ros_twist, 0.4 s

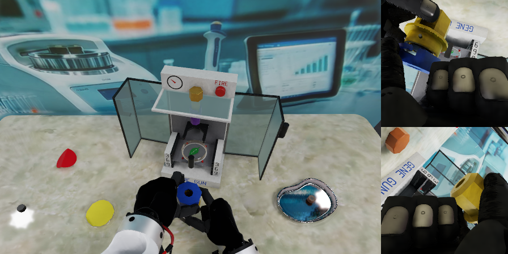R 366 -13 121, 33 94 0, -94 33 -1, 44, tips -44 -95 214, -42 -162 211, -15 -109 143, -2 -110 132, 8 -111 124. L 358 1 177, 36 -68 -64, 88 47 0, 52, tips -36 92 212, -39 169 211, -10 112 139, 3 112 130, 13 114 120. Camera 74 -14 715, 70 0 -72, -1 -100 0

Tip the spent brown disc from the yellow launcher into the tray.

right_twist: {linear: {x: 0.000, y: -0.054, z: -0.002}, angular: {x: 0.00, y: -0.01, z: 0.00}}
right_gripper: {position: 0.026}
right_thumb: {thumb_x: 0.000, thumb_y: 0.000, thumb_z: 0.000}
right_index: {index_x: 0.000, index_y: 0.000, index_z: 0.000}
right_middle: {middle_x: 0.000, middle_y: 0.000, middle_z: 0.000}
right_ring: {ring_x: 0.000, ring_y: 0.000, ring_z: 0.000}
right_little: {little_x: 0.000, little_y: 0.000, little_z: 0.000}
left_twist: {linear: {x: -0.017, y: 0.044, z: 0.008}, angular: {x: 0.00, y: 0.00, z: 0.00}}
left_gripper: {position: 0.039}
left_thumb: {thumb_x: 0.000, thumb_y: 0.000, thumb_z: 0.000}
left_index: {index_x: 0.000, index_y: 0.000, index_z: 0.000}
left_middle: {middle_x: 0.000, middle_y: 0.000, middle_z: 0.000}
left_ring: {ring_x: 0.000, ring_y: 0.000, ring_z: 0.000}
left_little: {little_x: 0.000, little_y: 0.000, little_z: 0.000}
